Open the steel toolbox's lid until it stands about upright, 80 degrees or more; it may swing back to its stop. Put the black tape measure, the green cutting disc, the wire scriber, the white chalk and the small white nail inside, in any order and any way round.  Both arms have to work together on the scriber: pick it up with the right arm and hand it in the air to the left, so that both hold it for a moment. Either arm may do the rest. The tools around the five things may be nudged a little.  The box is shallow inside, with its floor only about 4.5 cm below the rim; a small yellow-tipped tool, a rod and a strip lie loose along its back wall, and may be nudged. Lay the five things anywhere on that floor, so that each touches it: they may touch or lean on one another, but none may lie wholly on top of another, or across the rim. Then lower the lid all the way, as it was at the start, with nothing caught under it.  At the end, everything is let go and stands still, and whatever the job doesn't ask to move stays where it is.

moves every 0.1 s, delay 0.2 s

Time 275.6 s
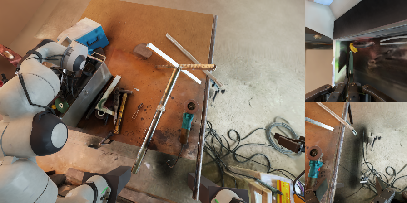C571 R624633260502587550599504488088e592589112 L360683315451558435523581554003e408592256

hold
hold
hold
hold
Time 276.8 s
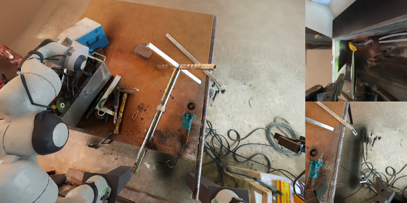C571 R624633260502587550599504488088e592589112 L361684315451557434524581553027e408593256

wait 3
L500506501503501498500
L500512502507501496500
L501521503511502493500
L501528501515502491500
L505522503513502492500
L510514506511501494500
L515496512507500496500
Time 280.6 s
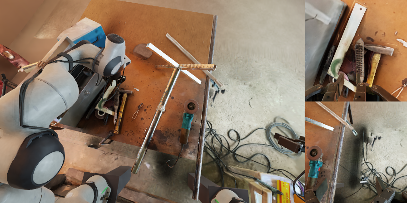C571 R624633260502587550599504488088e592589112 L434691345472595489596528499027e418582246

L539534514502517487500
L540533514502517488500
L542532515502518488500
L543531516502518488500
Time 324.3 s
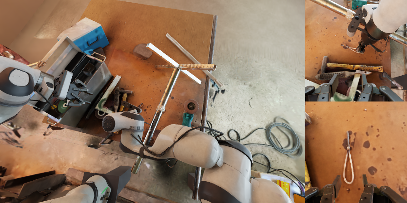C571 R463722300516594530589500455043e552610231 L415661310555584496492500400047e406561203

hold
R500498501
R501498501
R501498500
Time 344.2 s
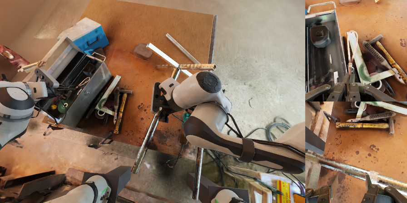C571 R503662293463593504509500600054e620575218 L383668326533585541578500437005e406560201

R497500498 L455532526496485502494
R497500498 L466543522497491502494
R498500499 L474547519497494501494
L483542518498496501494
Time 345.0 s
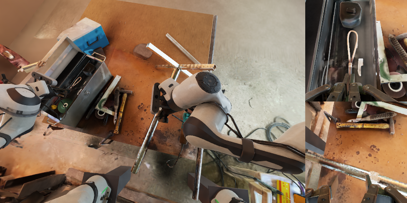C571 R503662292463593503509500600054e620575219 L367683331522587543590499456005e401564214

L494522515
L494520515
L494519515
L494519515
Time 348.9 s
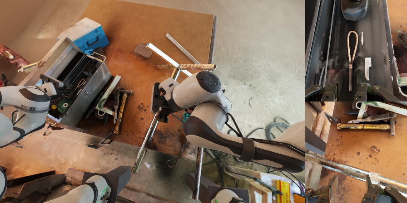C571 R503662292462593503508500600054e620576219 L365694335521587544590500456037e398568224

L499500501500500500507
hold
hold
hold
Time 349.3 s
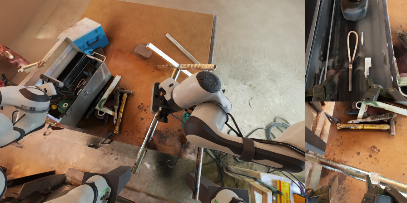C571 R503662292462593503508501600054e620576219 L365694335521587544590500456064e398567223

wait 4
L498488497
L496475492
L493456486
L493442480
L494433474494501501500
L495431471489500504500
L496432470487500505500
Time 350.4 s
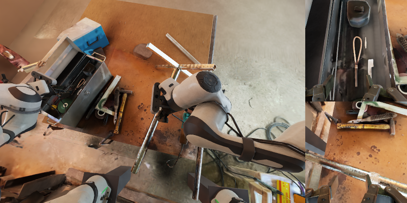C571 R503662292462593503508501600054e620576219 L362683334520587545590502456064e400565217

L494433474487499506500
L490435477486499506500
L485437479486499507500
L475444484484498508500
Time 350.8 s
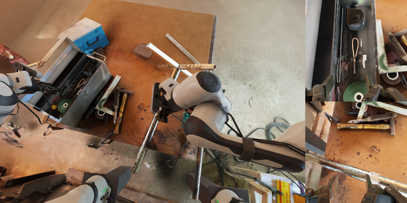C571 R503662292462593503508501600054e620576219 L361661328516592536589502455064e403561203

L467451489483498509500
L458466498484498508500
L452480506485498508500
L447497514486498507500
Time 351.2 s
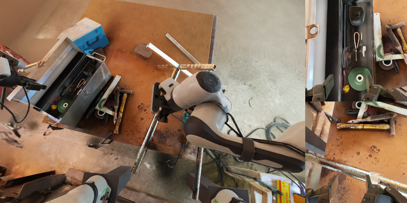C571 R503662292463593503508500600054e620576219 L357642322510596525589503454064e404560199

L444509519486498507500
L446515521487498506500
L450516519488498505500
L457513516489498505500
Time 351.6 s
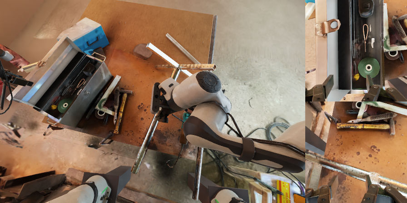C571 R503662292463593503508500600054e620576219 L346637324504599516589504454064e401562207

L467509510492499504500
L472506507493499504500
L475505504493499503500
L475505503493499503500
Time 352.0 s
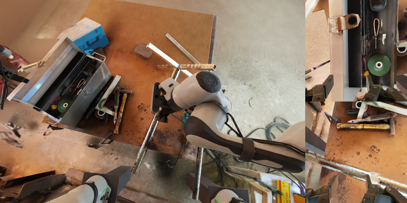C571 R503662292463593503508500600054e620576219 L337640329501599510589503455064e396565217

L476506503493499503500
L476507503494499503500
L477508503494500503500
L478508502494500503500
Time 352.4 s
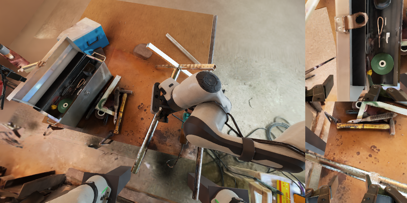C571 R503662292463593503508500600054e620576219 L333640331500600508589503455064e394567221

L479507502494500503500
L481506501494500503500
L484506500494500503500
L486506498495500503500
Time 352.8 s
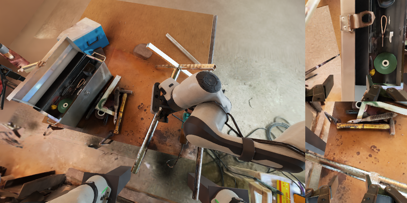C571 R503662292463593503509500600054e620576219 L330641332499600507590504456064e393568223

L487506498495500502500
L488506497495500502500
L488506497495500502500
L489505499497500502500
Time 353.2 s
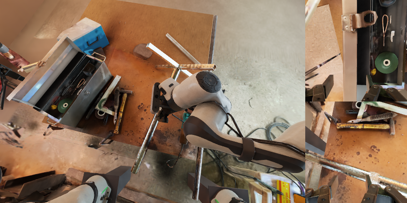C571 R503662292463593503509500600054e620576219 L330641332499600505589504455064e393569225

L493504501
L497502501
hold
L502498500
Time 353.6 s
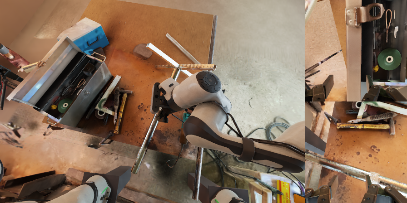C571 R503662292463593503509500600054e620576219 L326642332497600502589504455064e391570226

L502498499
L502499499
L502499498
L502500498
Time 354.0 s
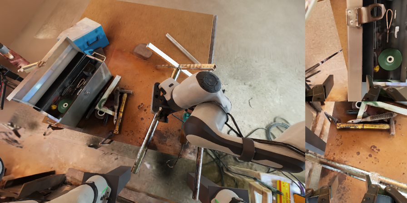C571 R503662292463593503509500600054e620576219 L326642332497600502589504455064e391571227

L502499498
L501500498
L501499498
L501499498
L502500498
L502500498
L502500498
L502500498
L501501498
L501501498
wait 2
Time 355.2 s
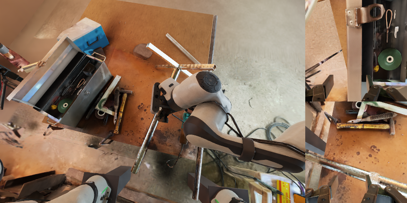C571 R503662292463593503509500600054e620576219 L326642332497600502589504455064e391570227

hold
hold
hold
hold
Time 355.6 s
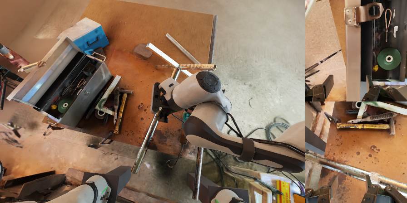C571 R503662292463593503509500600054e620576219 L327642331497600502589504455064e391570226

L499508502
L499515502
L498526502
L498534503
L499538502
L501538502
L509526498
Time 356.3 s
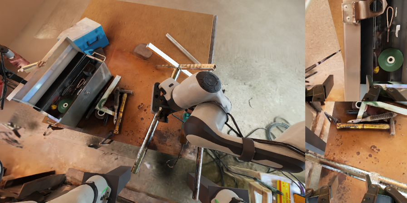C571 R503662292463593503509500600054e620576219 L327649331497600502589504455064e391570226

L517514495
L523504492
L527496488
L531494486501500502500
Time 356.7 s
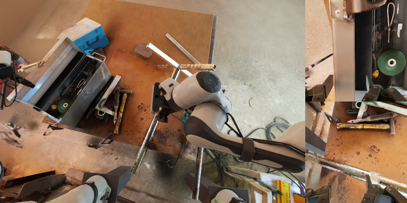C571 R503662292463593503509500600054e620576219 L329657330497600502589503455064e392570226

L535493483502500503500
L536494483503500506500
L535495483504500508500
L534496484504500509500
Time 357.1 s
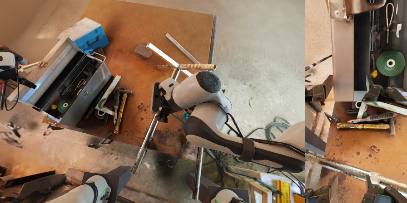C571 R503662292463593503509500600054e620576219 L332656329492600504589509456064e395567221

L533497484505500509500
L531499485505500509500
L530500486506500509500
L528501487506500510500
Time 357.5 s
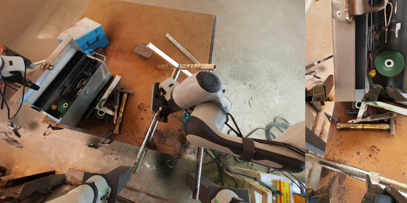C571 R503662292463593503509500600054e620576219 L338654326480598509587522456064e400563211

L527502487506500510500
L526503488506500510500
L524505488506500510500
L523506489506500510500
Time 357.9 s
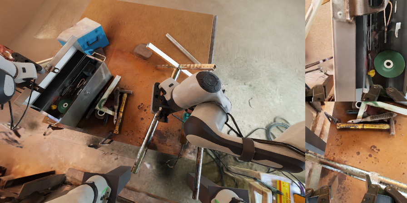C571 R503662292463593503509500600054e620576219 L344653323468594515584535458064e405561203

L521507490506500510500
L520508490507500510500
L519509491507500510500
L517510492507500510500
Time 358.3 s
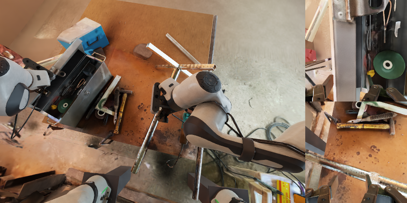C571 R503662292463593503509500600054e620576219 L349654320457588521578548460064e408560196

L516510492507500510500
L513510493507500511500
L511510494507499511500
L509509494507499511500
